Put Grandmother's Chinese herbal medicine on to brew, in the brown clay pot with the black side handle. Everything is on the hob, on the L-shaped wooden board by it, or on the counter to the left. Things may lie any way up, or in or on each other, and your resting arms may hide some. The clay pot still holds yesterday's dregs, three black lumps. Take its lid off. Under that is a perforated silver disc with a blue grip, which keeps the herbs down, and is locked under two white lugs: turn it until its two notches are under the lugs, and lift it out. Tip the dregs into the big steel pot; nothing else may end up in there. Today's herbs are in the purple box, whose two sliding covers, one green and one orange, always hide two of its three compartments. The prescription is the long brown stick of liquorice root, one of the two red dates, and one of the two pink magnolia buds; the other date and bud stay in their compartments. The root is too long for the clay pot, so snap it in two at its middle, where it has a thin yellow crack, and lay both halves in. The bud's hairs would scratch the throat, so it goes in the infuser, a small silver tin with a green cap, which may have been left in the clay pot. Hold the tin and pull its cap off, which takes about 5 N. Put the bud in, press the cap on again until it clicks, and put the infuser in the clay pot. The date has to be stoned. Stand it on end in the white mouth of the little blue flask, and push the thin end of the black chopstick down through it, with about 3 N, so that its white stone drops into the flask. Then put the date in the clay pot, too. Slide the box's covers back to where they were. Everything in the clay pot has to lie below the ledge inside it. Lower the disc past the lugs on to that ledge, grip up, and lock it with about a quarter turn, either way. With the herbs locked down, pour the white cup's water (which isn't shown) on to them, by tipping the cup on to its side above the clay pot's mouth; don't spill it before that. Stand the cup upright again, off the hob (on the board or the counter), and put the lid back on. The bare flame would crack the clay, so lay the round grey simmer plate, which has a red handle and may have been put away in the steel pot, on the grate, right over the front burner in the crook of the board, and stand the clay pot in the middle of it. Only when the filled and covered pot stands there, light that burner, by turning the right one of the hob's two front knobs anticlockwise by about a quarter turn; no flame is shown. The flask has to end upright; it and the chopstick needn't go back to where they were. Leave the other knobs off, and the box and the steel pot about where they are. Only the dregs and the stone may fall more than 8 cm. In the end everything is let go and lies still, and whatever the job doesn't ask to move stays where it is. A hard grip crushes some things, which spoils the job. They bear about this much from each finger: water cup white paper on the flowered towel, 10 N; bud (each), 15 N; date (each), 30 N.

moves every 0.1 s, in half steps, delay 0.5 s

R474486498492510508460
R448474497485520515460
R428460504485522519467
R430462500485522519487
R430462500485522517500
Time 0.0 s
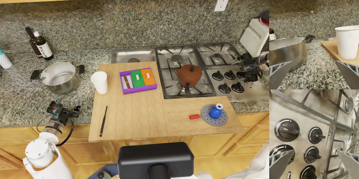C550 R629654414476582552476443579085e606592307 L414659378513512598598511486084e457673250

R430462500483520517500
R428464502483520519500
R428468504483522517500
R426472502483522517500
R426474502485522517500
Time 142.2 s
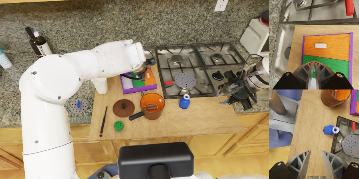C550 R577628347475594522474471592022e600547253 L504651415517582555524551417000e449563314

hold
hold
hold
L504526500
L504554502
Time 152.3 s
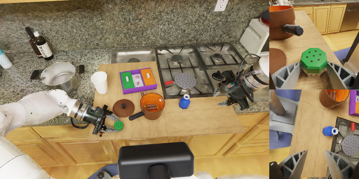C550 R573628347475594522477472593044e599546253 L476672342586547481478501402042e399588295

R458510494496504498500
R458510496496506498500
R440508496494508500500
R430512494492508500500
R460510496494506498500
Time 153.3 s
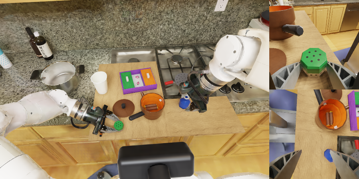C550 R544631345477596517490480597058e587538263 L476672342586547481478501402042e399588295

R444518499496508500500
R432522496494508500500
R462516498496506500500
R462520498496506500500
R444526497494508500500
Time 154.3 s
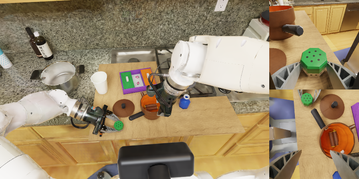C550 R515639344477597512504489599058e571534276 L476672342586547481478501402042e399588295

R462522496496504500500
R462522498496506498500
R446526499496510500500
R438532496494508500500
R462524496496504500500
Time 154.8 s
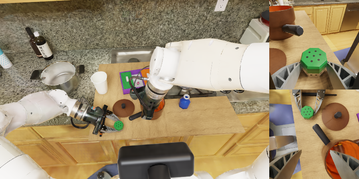C550 R502644343477597510510492599058e564535284 L476672342586547481478501402042e399588295

R468520498498502500500
R466516498496504500500
R468516496
R476514499498504500500
R480512499
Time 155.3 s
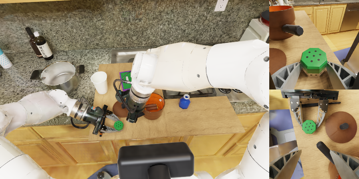C550 R490649343476597508517496599058e554537290 L476672342586547481478501402042e399588295

R484510499
R486510499498502498500
R488508499
R488508499
R488508499500502500500
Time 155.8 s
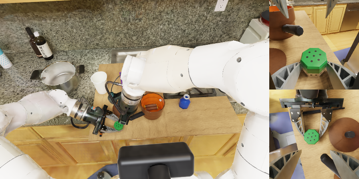C550 R482652342476597506520499598058e548539294 L476672342586547481478501402042e399588295

R490506499
R494504498
hold
hold
hold
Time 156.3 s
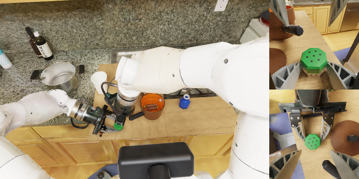C550 R479654342476597506522500598058e545540295 L476672342586547481478501402042e399588295

R492522498
R484538495
R486536491
R490530495
R492528500
R494526500
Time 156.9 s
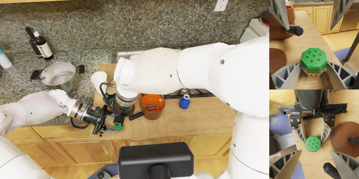C550 R478655342476597506522499598058e544540296 L476672342586547481478501402042e399588295

R496520500
R498514500
R498512502
R498514502
R498514502
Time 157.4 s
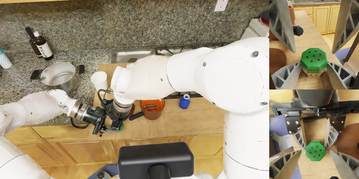C550 R475663341476597506522500598058e540543299 L476672342586547481478501402042e399588295

R500514502e503510514
R500510502e507508512
hold
hold
R500498504500500500460
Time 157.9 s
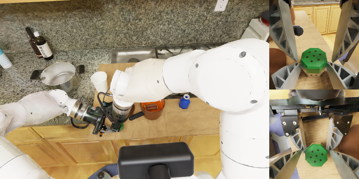C550 R474667341476597505522500598058e538545301 L476672342586547481478501402042e399588295

R500498502500500500460
R500500500500500502460
R498500498498500502460
R498500498498500500460
R500500498500500500460
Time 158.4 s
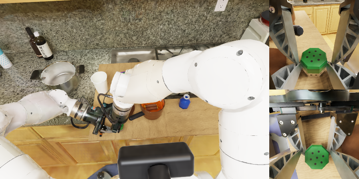C550 R474668341477597506522500598051e539546302 L476672342586547481478500402042e399588295

hold
hold
hold
hold
R500492498
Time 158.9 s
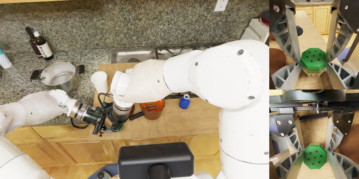C550 R474668342477597506522500597043e539546302 L476672342586547481478500402042e399588295

R500484498
R498470500
R494460500 L496504502
R500448504
R503436510
R501456512
R499484512
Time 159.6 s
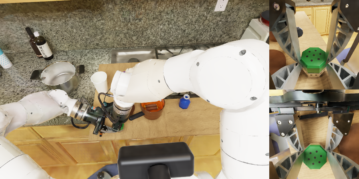C550 R474666341477597505522500597043e540545301 L476671342587546481478501402042e399588295

R504498508
R504500506
R504500506
R504500506
R504500506
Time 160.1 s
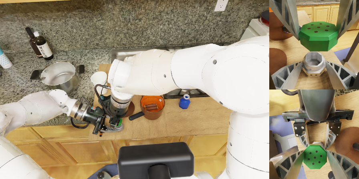C550 R473656341476597505522501598043e542542297 L476672342586547481479501402042e399588295

R502500506
R502500504
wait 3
L500500498500500500516
L500500498500500500516
L500498500500500500510
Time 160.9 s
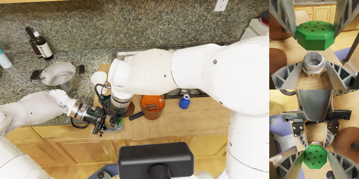C550 R473655341476597506522500598043e542542297 L476672342586547481479501402042e399588295

hold
hold
hold
hold
hold
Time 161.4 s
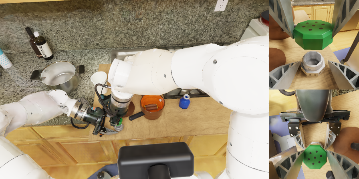C550 R474655342476597506522500598043e543541297 L476672342586547481478500402056e399588295

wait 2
R519488481 L476486507
R540476462 L453474513
R534472470 L457478517
R532474468 L477478523500492504500
R543478456 L484476531500486508500
R534482466 L488480525502488506500
R534486468 L506486528500484508494
R545490459 L520488541497476512494
R536492464 L520486533499482510488
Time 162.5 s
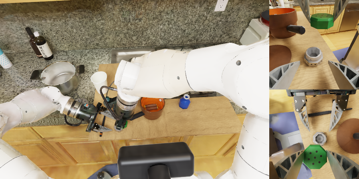C550 R481652336477597506522500598043e549538292 L469668344586547481479499402056e398587293

R513494485 L522486535497480512488
R500496498 L527486548495472518488
L535478554499470518488
L535478552499470518488
L533480552497468518490
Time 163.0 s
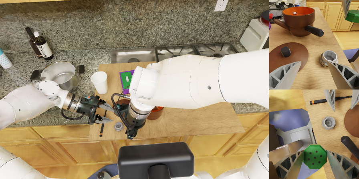C550 R491650326477597505522500598043e558534284 L469663353584554495496497400049e398582290

L535478552497468518494
L537480554499470516500
L537482554499470516500
L537492554497470518500
L541496557497470518500
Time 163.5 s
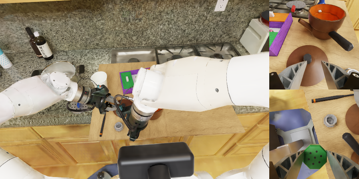C550 R492649325477597506522500598043e560534282 L475660367573567515525494403027e401574289

L539504556497470518500
L537508556497470518500
L539508556497470518500
L539506556497470518500
L537506552497472516500
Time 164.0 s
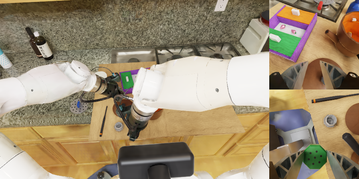C550 R492649325476597506522500598043e560534282 L484657383551579534557498418023e412565296

L531506546497476514500
L526506538497482512500
L517502521500490506500
L515502517500492504500
L513504519500490506500
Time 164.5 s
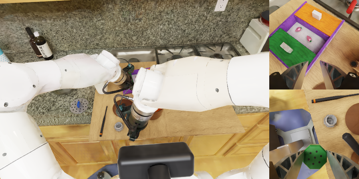C550 R492649325476597506522500598043e560534282 L491659398526587542578507438023e429562307

L515504519500492506500
L513504515500492504500
L509502513500494504500
L511504511498494504500
L509502513500494502500
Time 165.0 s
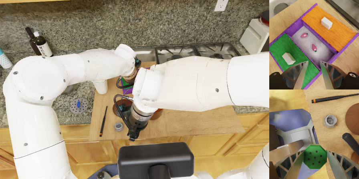C550 R492649325476597506522500598043e560534282 L494660403515589543584511448023e441563312

L511502511500494502500
L508502508
L508504502
L504504500e510498499
L504502498e510498499
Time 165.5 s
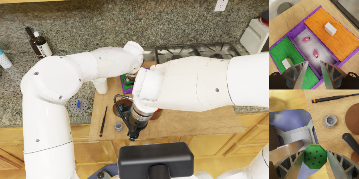C550 R492649325476597506522500598043e560534282 L496660407509590543587514453023e448565315

hold
hold
hold
hold
hold
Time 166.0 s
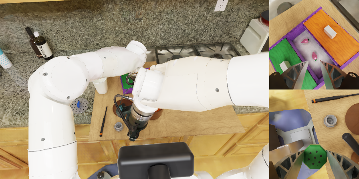C550 R492649325476597506522500598043e560534282 L498661408507590543588514455023e451566316

L502518508
L501532514
L497536512
L497528510500498502500
L499522510
L500522508
L498518508
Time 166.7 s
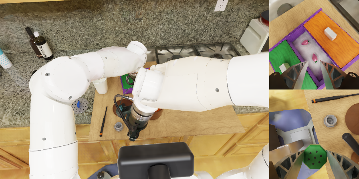C550 R492649325476597506522500598043e560534282 L498662409507590544588515455023e452566316

L500514504
L500514504
L500516506
L498516506
L498510504
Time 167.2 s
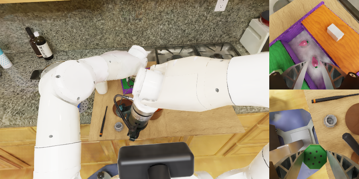C550 R492649325476597506522500598043e560534282 L498668412506590544588515456023e454571319

L498506502
L498506500498500500495
L498506498498500500495
L496504498500500500494e508496498
L498504498500500502494e508496498
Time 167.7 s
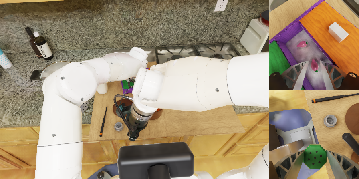C550 R492649325476597506522500598043e560534282 L498671413506590544588515456023e455573320

L496504498498500502494
L496504498
L498504498
hold
hold
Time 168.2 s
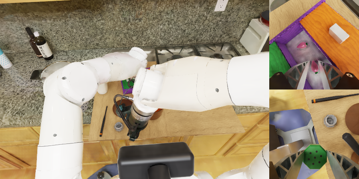C550 R492649325476597506522500598043e560534282 L499671414507589544588515456015e456573320

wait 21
L500470498
L500436496
L495420482500504498500
L488428463498510498500
L479456445496512500500
L480470439496512500500
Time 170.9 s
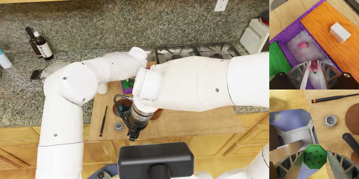C550 R492649325476597506522500598043e560534282 L498671412506590542588515455013e455571319

L480478435494514500500
L488480461498510500500
L486482459498510500500e482468469
L483484443496512498500e474464462
L472480438496512500500
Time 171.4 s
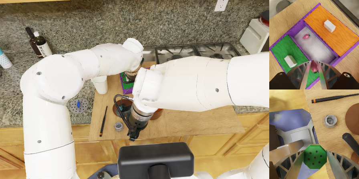C550 R492649325476597506522500598043e560534282 L494658401509592538585513448013e448561312

L480484461498508500500
L482490459496510500500
L477494445494512502500
L474492436494512502500e473474456
L484492459498508500500e490476467
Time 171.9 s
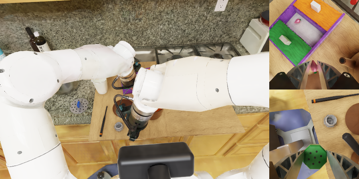C550 R492649325476597506522500598043e560534282 L489655387514594532578510439013e440554304

L482498461498508500500
L477504445496512502500
L474504436496514502500
L484500459498508500500
L484504459496508500500e494484472
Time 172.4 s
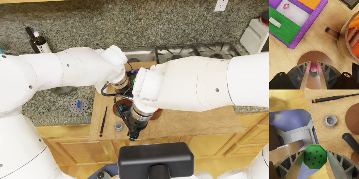C550 R492649325476597506522500598043e560534282 L485655374516595526573507432013e432550297

L479508447496512502500e492484465
L471510440496512504500
L482506459496508502500
L488504467498508500500
L488502469498508500500
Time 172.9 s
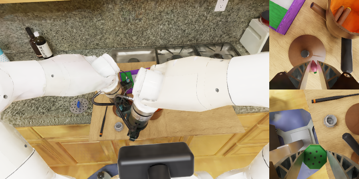C550 R492649325476597506522500598043e560534282 L481657361517596521566504425013e426548290

L488502469498506500500e501488478
L489502477e507486480
L489502483500504502500
L493500488
L494498492500502500500
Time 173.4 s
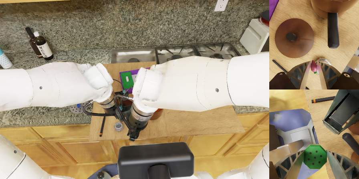C550 R492649325476597506522500598043e560534282 L476660349517597515558502419013e423546284

L494498492
L494498492500504500500
L494498492e507492490
L498498496e511490491
L498496500
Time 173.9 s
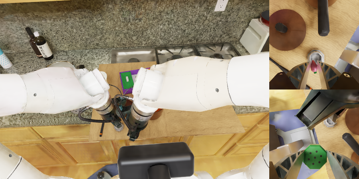C550 R492649325476597506522500598043e560534282 L474661342517598512555501416013e422545281

L500496504
L500496506
L500496506
L500496504
L500496504
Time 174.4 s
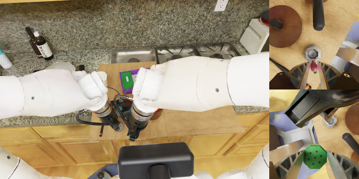C550 R492649325476597506522500598043e560534282 L473662340517598511553500415013e422544279

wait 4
R524488497 L508508508500496500500
R541480492 L513514513500492500500
R536480494 L514514509500494500500
R528482496 L510512505
R526484496 L508510504500498500500
R524488495 L506510504
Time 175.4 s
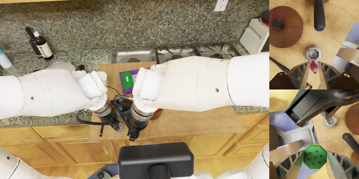C550 R493649325477597505522500598043e561534281 L473661341518598512554501416013e423544279

R520490497 L506508502500498500500
R516492497 L506506500
R514494497 L506504500
R510496499 L504504500
R506498498e493496490 L502508500
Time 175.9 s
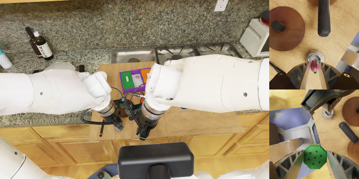C550 R502644323476597506522500598043e570534276 L475664343517598513558501418013e425544283

Re489494489 L502512500
L502516498
L500510498
L500506496
hold
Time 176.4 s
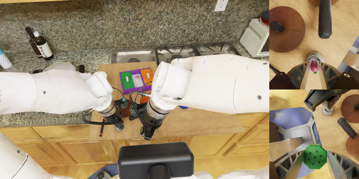C550 R504643323476597506522500598043e573534274 L475665343517598513558501419013e426544284

L500502498498498500505
L500502498498498500505
hold
hold
hold
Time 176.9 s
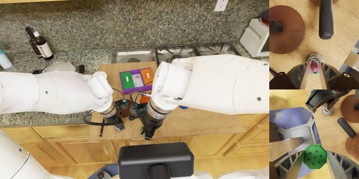C550 R504643323476597506522500598043e572533273 L476667343517598513558501419013e426545285

hold
hold
hold
hold
hold
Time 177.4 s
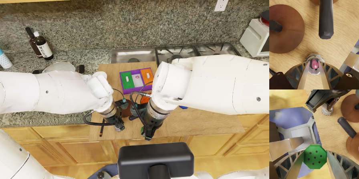C550 R505643323476597506522500598043e572533273 L476667343517598513559500419017e426545285

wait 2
L494472500
L486442499502502500500
L490448505
L470462502504504502500
L446466495502508506500
L436462498502508506500
L462476500e500490468
R479510517 L460474500504504502500e506486464
R460520534500502500490 L442468495504508506500
R453526543 L434462498504506506500
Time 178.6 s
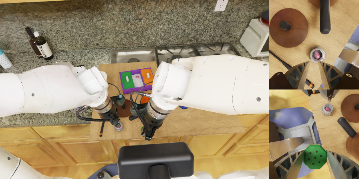C550 R505643323476597506522500598043e571533273 L469657342515598513555502417017e423543276

R468520528 L458474500502504504500
R470524526502502500490 L458474500502504504500
R462532534 L446468495504508504500
R456538535 L436460498506508506500
R471526524 L458472498
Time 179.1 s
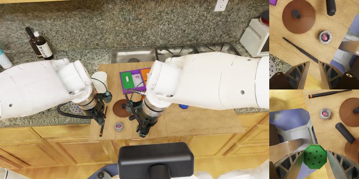C550 R498646328476597506523500597043e566534279 L456649341511598513549506413017e420541266

R471528522500502498490 L458472498502504502500
R462536532 L446464495502508504500
R460544532 L438460498504506506500
R473532522 L458472500504504504500
R487516509 L464476498504504502500
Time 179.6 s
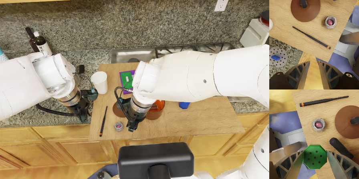C550 R490652335475597507524499597043e556536288 L445642340508599515544510411017e419541258

R496504504 L466478496502504502500
L468478498502502502500
L474484496502504502500
L478486497
L484490497500502502500
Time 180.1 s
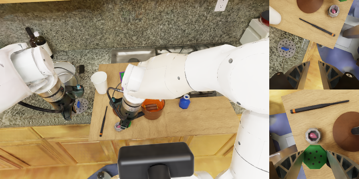C550 R483659341476597507525499597043e548540296 L433635340505599516538513409017e418541252

L486490499
L486492499
L486492499502502502500
L488492497
L490492495
